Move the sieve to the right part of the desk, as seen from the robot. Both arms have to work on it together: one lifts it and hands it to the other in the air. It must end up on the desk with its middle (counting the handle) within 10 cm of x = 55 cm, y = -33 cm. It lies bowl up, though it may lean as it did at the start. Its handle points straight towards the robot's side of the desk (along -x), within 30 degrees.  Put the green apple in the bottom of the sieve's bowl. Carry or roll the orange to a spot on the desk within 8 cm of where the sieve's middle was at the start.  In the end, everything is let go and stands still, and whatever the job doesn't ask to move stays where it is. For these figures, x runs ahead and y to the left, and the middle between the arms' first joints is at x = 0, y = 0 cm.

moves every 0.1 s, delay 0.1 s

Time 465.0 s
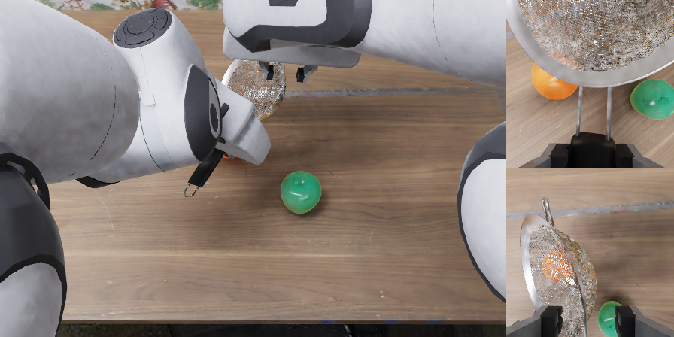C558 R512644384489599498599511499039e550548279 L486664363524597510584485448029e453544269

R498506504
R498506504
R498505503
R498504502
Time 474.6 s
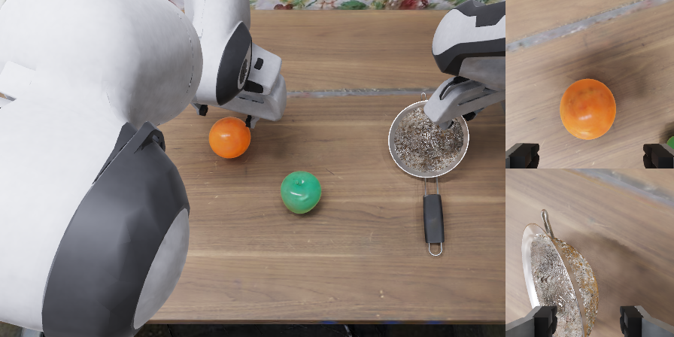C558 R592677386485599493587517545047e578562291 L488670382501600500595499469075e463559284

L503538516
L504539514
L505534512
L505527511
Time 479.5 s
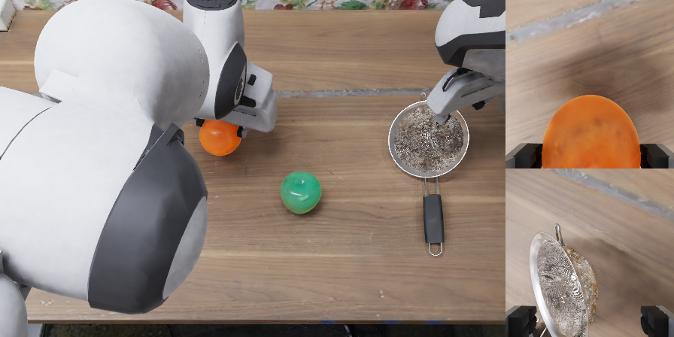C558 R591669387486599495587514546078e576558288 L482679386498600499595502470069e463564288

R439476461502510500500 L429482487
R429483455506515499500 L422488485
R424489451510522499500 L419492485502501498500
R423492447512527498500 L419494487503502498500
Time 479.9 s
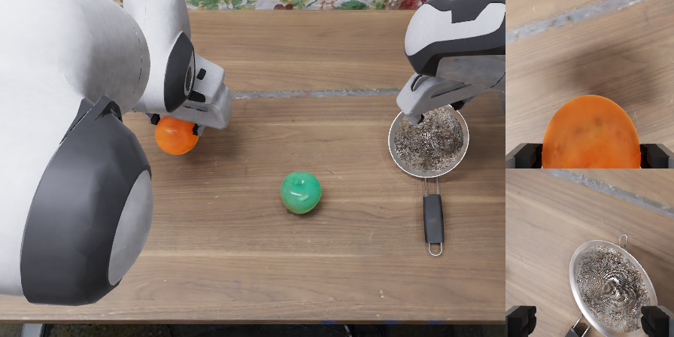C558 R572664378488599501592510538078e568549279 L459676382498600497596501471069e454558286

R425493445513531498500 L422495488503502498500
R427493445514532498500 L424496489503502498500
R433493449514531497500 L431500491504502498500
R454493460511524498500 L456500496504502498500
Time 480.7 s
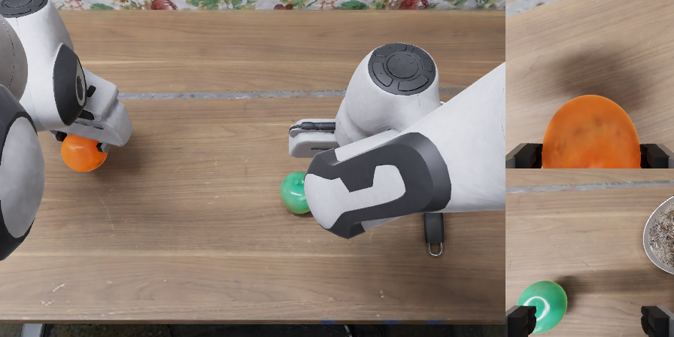C558 R536663357502596528600500494078e554539263 L423677375499600496595500470069e441554285

R467503479506515500500 L485514505504501498500
R472503483505513500500 L489512507504501498500
R470508482505513500500 L489515508504501498500
R468512482505512500500 L491518509504501498500
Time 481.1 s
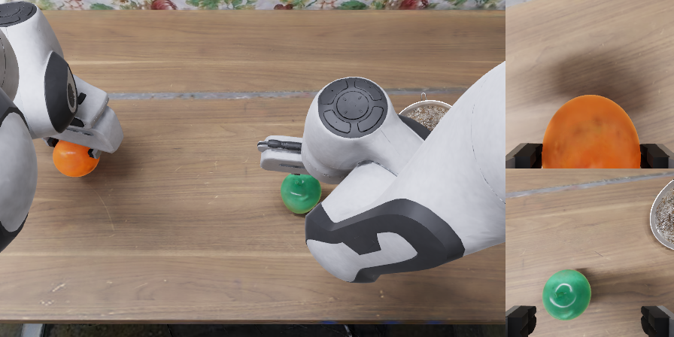C558 R526665350506594532598499482078e550538261 L420680373498600496595500470069e440555286

R473514486503509500500 L494516510504501498500
R480515491502506500500 L497514511504501498500
R491512499501505500500 L499510512504501498500
R499508504501504499500 L500506513505501499500
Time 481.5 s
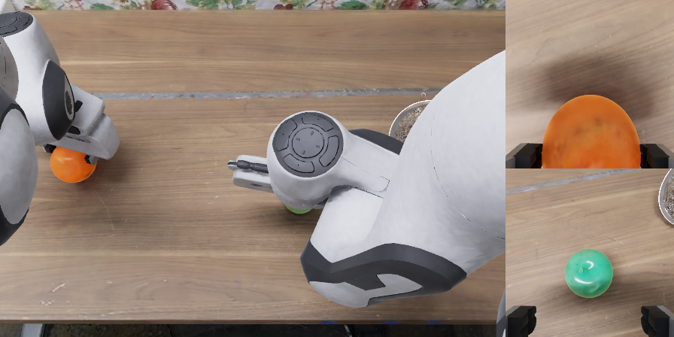C558 R517668344508594534597500477078e546539260 L418683373499600496595500470069e439556287

R502505508501503500500 L499504513505501499500
R502503509 L499504513505500498500
R501502509 L499504512504500498514
R501502508 L499504512504500498509
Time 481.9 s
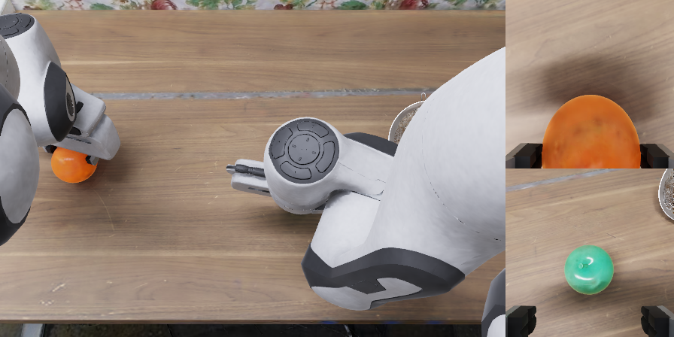C558 R518669344508594534597500476078e545539261 L419683373499600497595500470070e439556288

R500502508 L499504510503501499507
R500502506 L499503508
R500502504 L499502507
R500501502 L500501505
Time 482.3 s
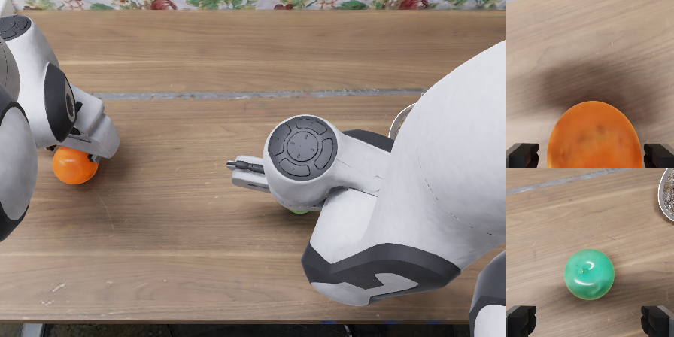C558 R518669346509593535597500475078e545540262 L418684375500600500595500469076e439557289

L500500503
hold
hold
hold
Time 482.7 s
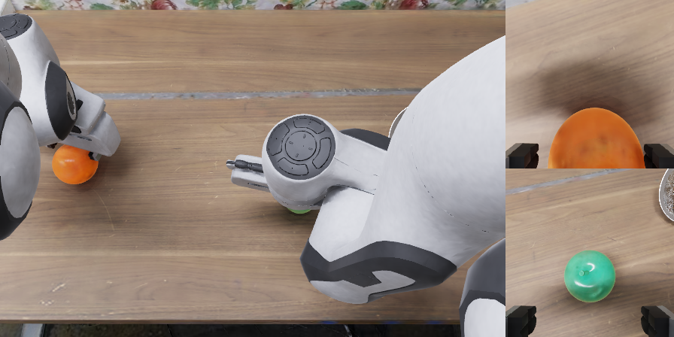C558 R518669346509593535597501475078e544540262 L418684376500600500595500469076e439558289

L500499498
L500499498
L500499498
L500499498
L500499498
L500499498
L500499498
L500499498
L500499498
L500499498
L500499498
L500499498
L500499498
L500499498
L500499498
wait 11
R502505507 L500493500
R503510513 L500485500
R504519519 L500469499
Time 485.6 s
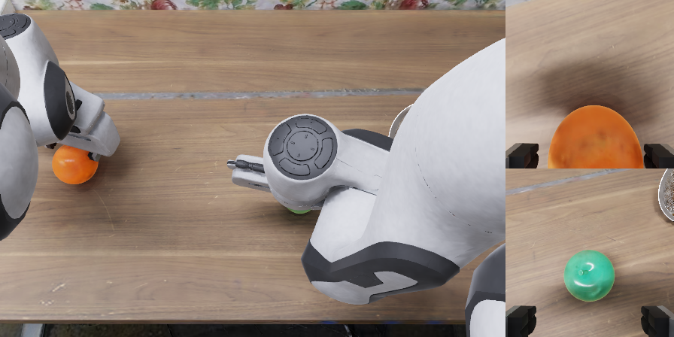C558 R519669346509593535597500475078e544540263 L418683376500600500595500469076e438556288

R504528525 L499456497
R502536526 L499448493
R501541525 L499445489
R500540523 L499455487
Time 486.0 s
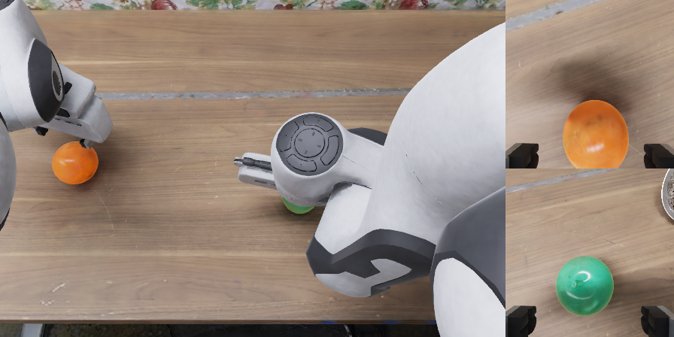C558 R520675350508594534597501475078e542544268 L417670376501600500595499468076e438551282

R499537521 L499467487
R499530519 L500483490
R498525517 L501494493
R497519515 L502501497
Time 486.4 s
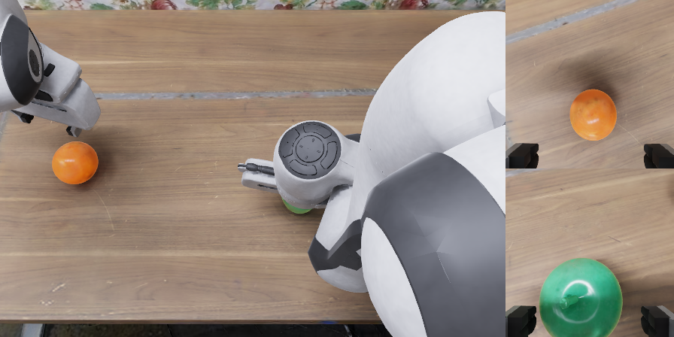C558 R521683353508594533597500476078e538549275 L417661373502600500595499468076e437546276

R496514513 L502503499
R496510511 L501502501
R496508509 L501501502
R497507508 L500501502
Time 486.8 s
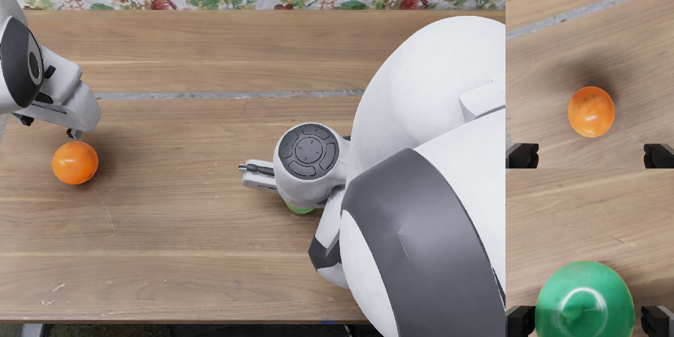C558 R521685355508594534597500476078e536551277 L417661372501600499595499468076e437545275

R497506507 L500501502
R497506506 L499501502
R498505505 L499501502
R499503503 L499501502
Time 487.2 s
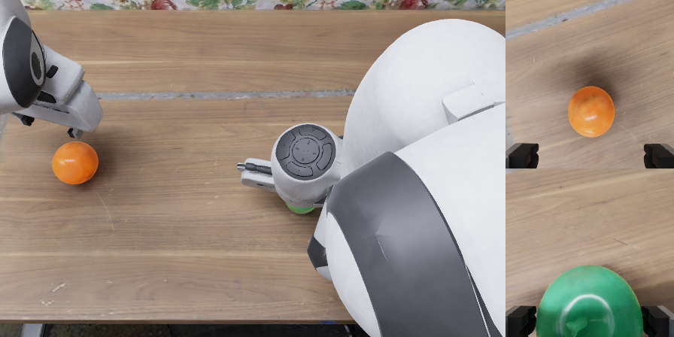C558 R521687356509593535597500475078e534553278 L417661372500600499595500469076e437545275

L499501502
L499501502
R501498499 L500501502
R500498499 L500501502
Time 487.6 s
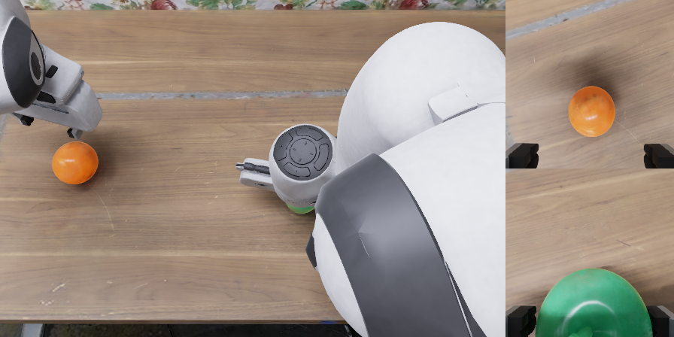C558 R521687357509593535597500475078e533553278 L417661372500600500595500469076e437545275

R500498499 L500501502
R500498499 L500501502
R500498499 L500501502
R500498499 L500501502
R500498499
R500498499
R500498499
R500498499
R500499498
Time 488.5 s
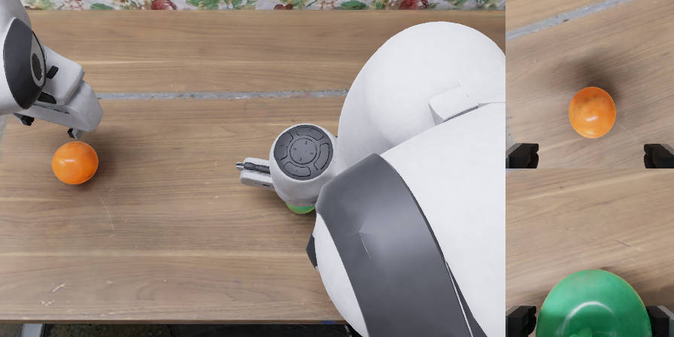C558 R521687357509593535597500475078e533553278 L417662372500600500595500469076e437546275

R500500498
R501500498
R501500498
R501500498
R501500498
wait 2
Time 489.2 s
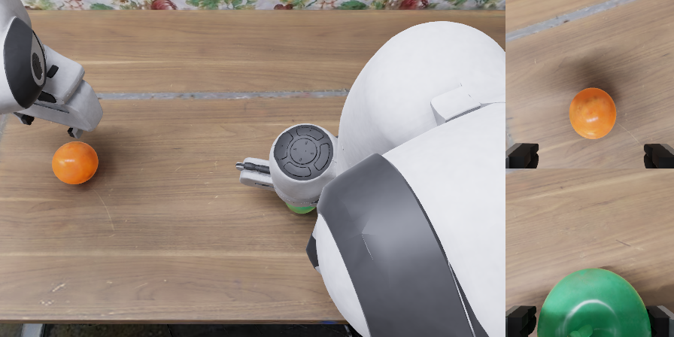C558 R520687357509593535597500475078e534553278 L417662373500600500595500469076e437546275

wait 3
R500500500500500499495
R500500500500500499495
R500500500500500499495
R500500500500500499495
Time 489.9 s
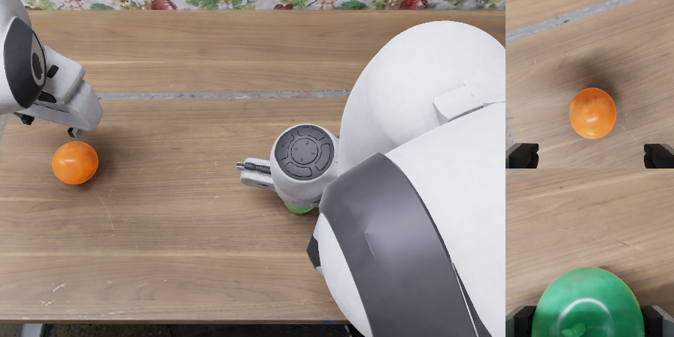C558 R521687356509593535597501474071e534553278 L417662373500600500595500469076e437546275

R500500500500500499495
R500500500500500499495
R499500500500500500508
hold
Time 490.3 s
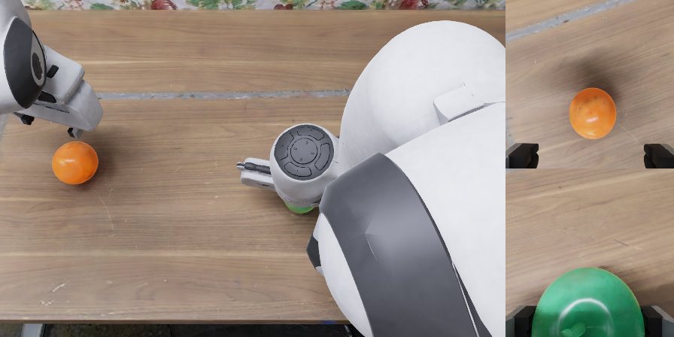C558 R521687356509593535597500474070e534553278 L417662373500600500595500469076e437546275

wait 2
R502490501
R504480502500501500500
R515466506500504500500
R526455509500507501500
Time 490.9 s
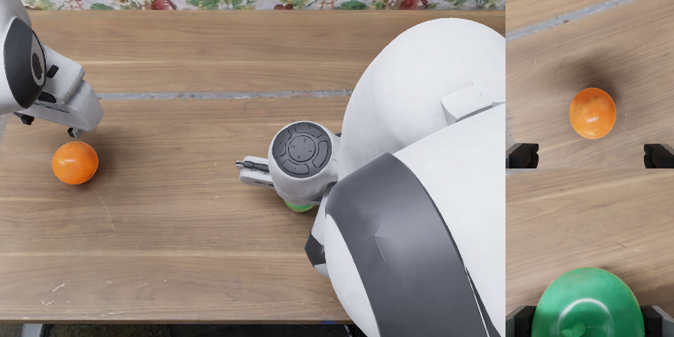C558 R521684357510593535597499474070e537550276 L417662373500600500595500469076e437546275

R544452514500511501500
R558454516499515502500
R570466519499518502500
R575478520499519502500
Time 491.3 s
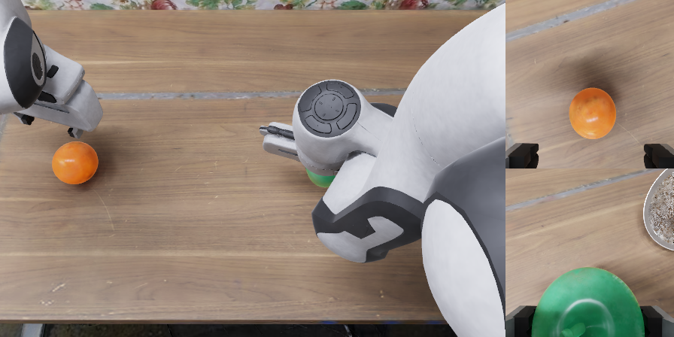C558 R536670363515593533592499461070e547545272 L417662373500600500595500469076e437546275

R577490522499520502500
R577498525499521502500
R570502527500520501500
R564503529500518501500
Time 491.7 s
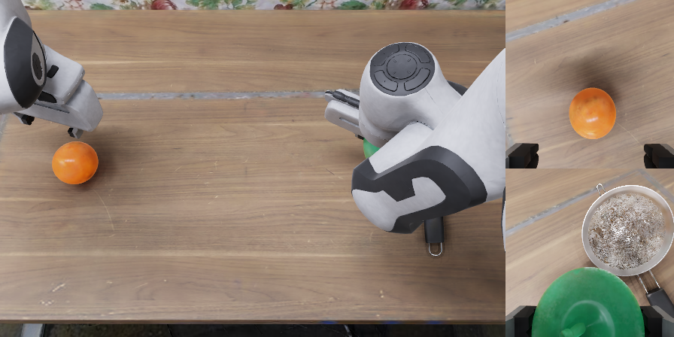C558 R560666368521593529582499443070e554543271 L417662373500600500595500469076e437546275

R547506526500514500500
R535508523500510500500
R519508518500506500500
R509508514500503501500
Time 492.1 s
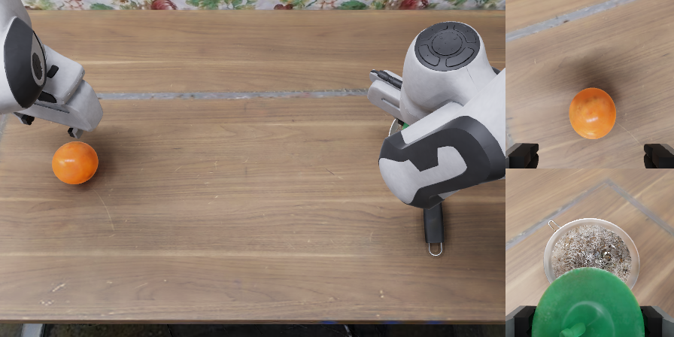C558 R573666372524593526575499434070e557544274 L417662373500600500595500469076e437546275

R504507511
R503506509
R503506509
R503506509
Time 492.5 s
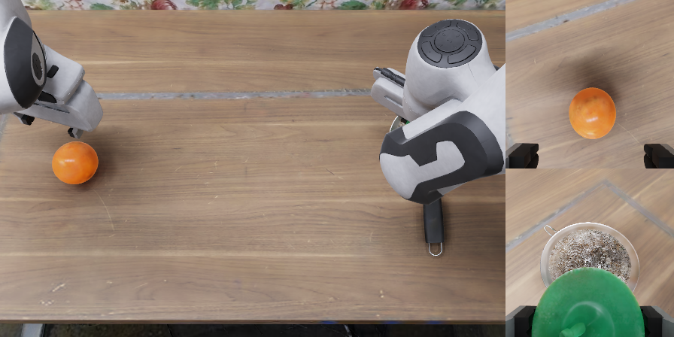C558 R573666373524593526574499433070e557545275 L417662372500600500595500469076e437546275

R502506508
R502505506
R501503503
hold
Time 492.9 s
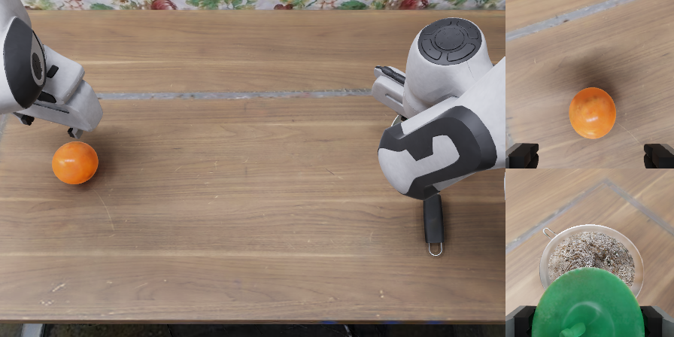C558 R574668375524594525574499432070e557546277 L417662372500600500595500469076e437546275

hold
R499498499
R499498499
R499498499
R499498499
R499498499
R500498499
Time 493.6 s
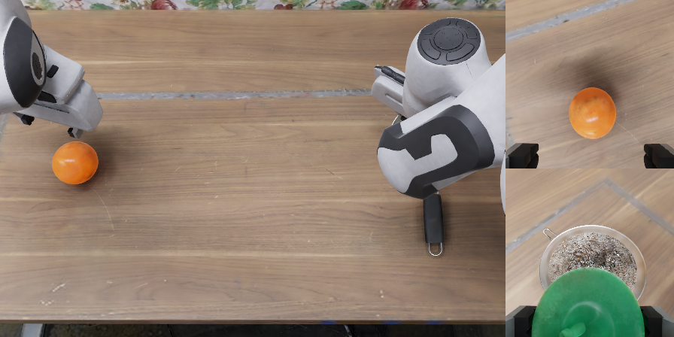C558 R574668376524594526574500433070e557547277 L417662372500600500595500469076e437546275

R500498498
R500499498
R500499498
R500499498
R500499498
R500499498
R500499498
R500500498
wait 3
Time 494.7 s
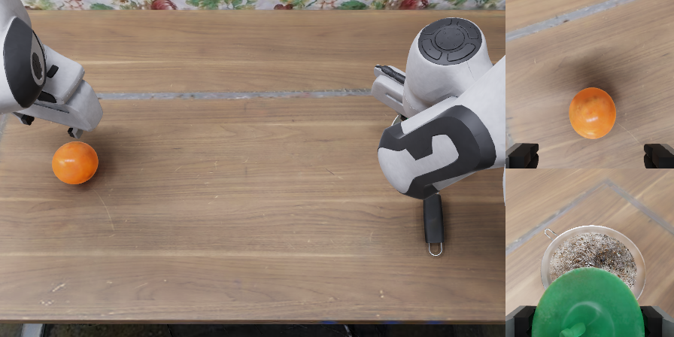C558 R574668375524594526574500433070e557547277 L417662372500600500595500469076e437546275

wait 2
R504508504500502499500
R508517507500504499500
R512529512500506499500
R514539517501507500500
R513543520501506500500
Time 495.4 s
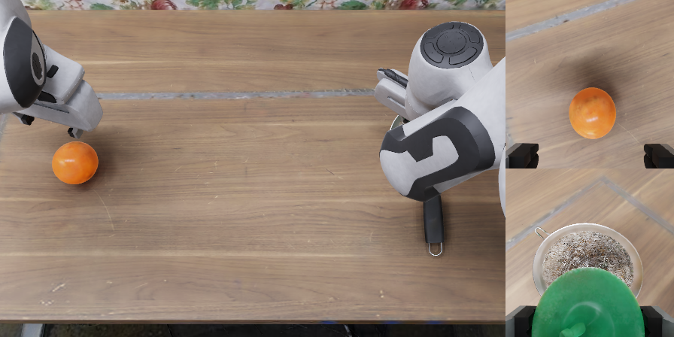C558 R576672375524594525572500430070e557549280 L417662372500600500595500469076e437546275

R512543521501504499500
R509537520501503499500
R507531519
R504523517
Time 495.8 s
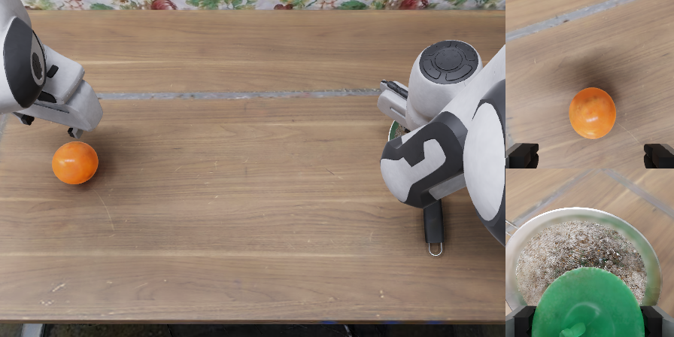C558 R579681377525594524571499429070e556554286 L417662372500600500595500469076e437546275

R503517515
R502512513
R501509511
R501507510
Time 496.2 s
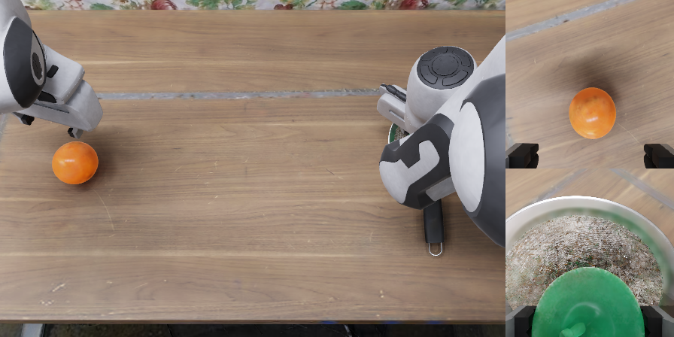C558 R580684379525594524571499429070e556557289 L417662372500600500595500469076e437546275

R501507509
R500507508501502500514
R500506506501501500508
R500504503500500500506
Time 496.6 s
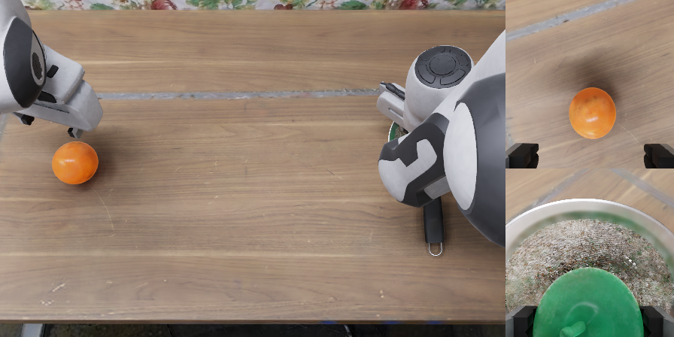C558 R580685381526594525569500428076e556558290 L417662372500600500595500469076e437546275

hold
hold
R500498499
R499498499
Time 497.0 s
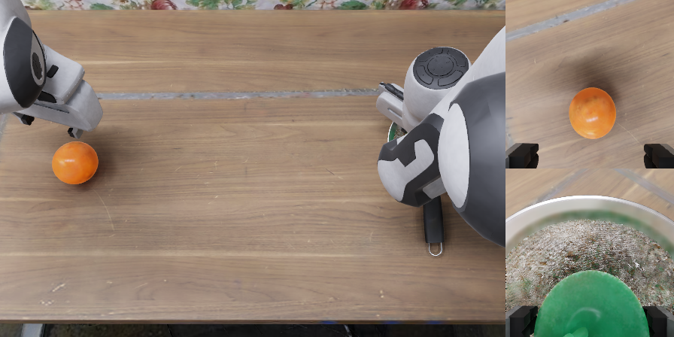C558 R580686381526593525569500428076e556559291 L417662372500600500595500469076e437546275

R499498498
R499498498
R500498498
R500498498
R500498498
R500498498
R500498498
R500498498
R500498498
R500499498
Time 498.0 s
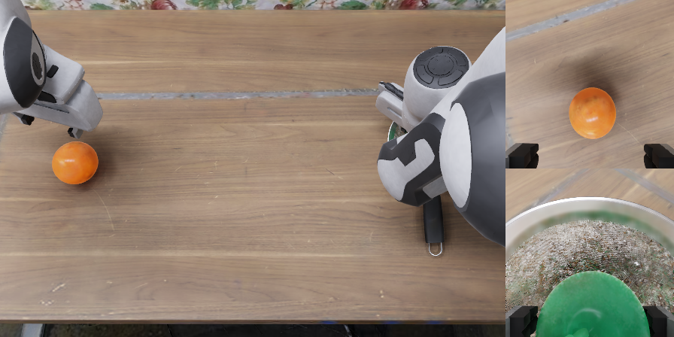C558 R580686382525593525569500428076e556559291 L417662372500600500595500469076e437546275

R500499498
R500500497
R500500498
hold
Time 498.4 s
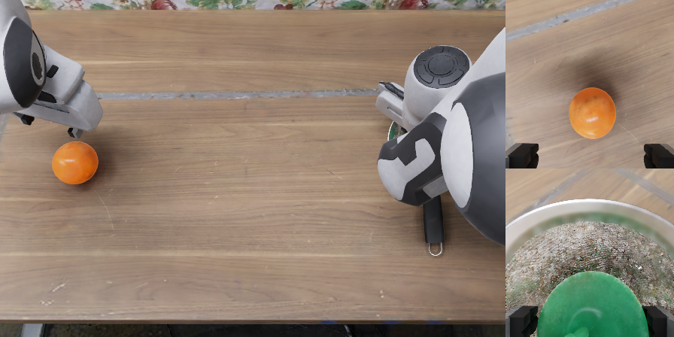C558 R580686381525594525569500428076e556559291 L417662372500600500595500469076e437546275

hold
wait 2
R499495498
R497489497
R494477494
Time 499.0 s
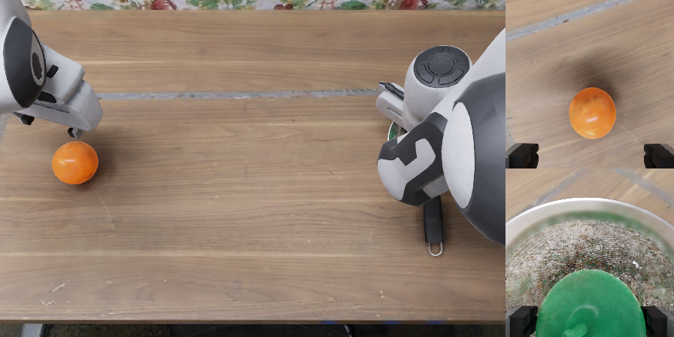C558 R580685381525594524569500428076e556558289 L417662372500600500595500469076e437546275

R491467491
R487454487
R483445483
R481442480
